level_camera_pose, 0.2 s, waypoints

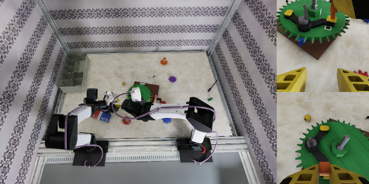R -24 832 438, -14 55 82, 98 -5 20, 11. L -131 873 418, 83 46 30, 39 -9 -92, 36. Camera 957, -1 87 50, 100 1 0
R494708359486555582598495520011 L467718355583546530539491408036

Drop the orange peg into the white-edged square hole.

R492709360485550585598499518000 L467718355583547530539491408035
